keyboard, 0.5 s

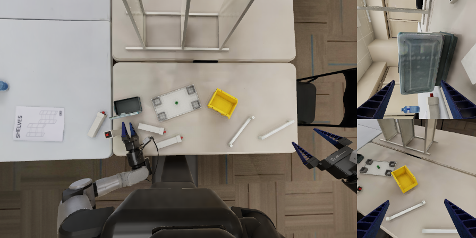R 510 492 -58, -41 58 70, 87 3 49, 103. L -257 760 -10, -21 5 98, 8 100 -4, 88. Camera 849, 4 100 2, 100 -4 0

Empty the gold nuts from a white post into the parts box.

L> r7 s71 i4 q2 l36 x28
